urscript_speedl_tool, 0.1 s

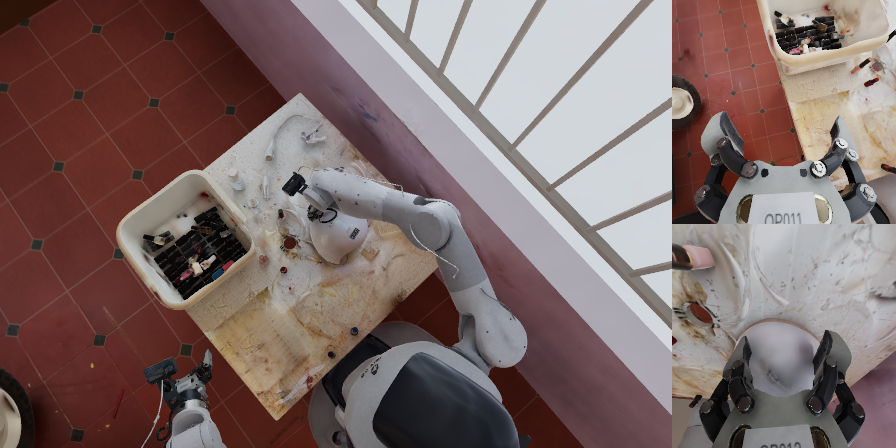R -47 1396 410, -9 99 8, 63 -1 78, 90. L -384 1220 -48, -35 62 70, 89 -2 45, 126. Camera 1443, 0 97 25, 100 0 0

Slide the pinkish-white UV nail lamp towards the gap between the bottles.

speedl(in_tool([-0.075, 0.038, -0.003, -0.12, 0.03, 0.68]), a=5) # right
rq_move(73) # right
speedl(in_tool([0.000, 0.000, 0.000, 0.00, 0.00, 0.00]), a=5) # left
rq_move(0) # left
